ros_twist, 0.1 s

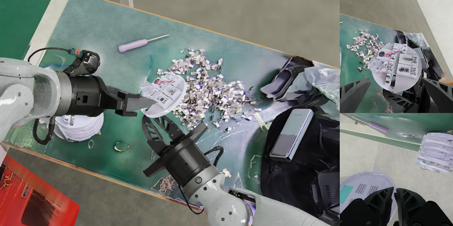R 476 78 135, 71 70 0, -68 69 -26, 8. L 487 97 184, 32 -74 -60, -41 -68 61, 77. Camera 101 -13 1062, 38 5 -92, 13 -99 0

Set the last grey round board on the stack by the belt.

right_twist: {linear: {x: 0.000, y: 0.000, z: 0.000}, angular: {x: 0.00, y: 0.00, z: 0.00}}
right_gripper: {position: 0.000}
left_twist: {linear: {x: 0.012, y: -0.011, z: -0.006}, angular: {x: 0.00, y: 0.00, z: 0.00}}
left_gripper: {position: 0.079}
